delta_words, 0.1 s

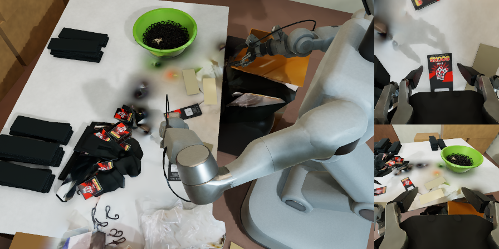R 209 957 919, -76 59 28, 34 -1 94, 100. L -36 1175 570, 0 98 20, 100 1 -1, 82. Camera 1192, 1 86 51, 100 -1 0

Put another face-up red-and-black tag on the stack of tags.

L right 1 down 8 near 2 tipaway 0 open 1
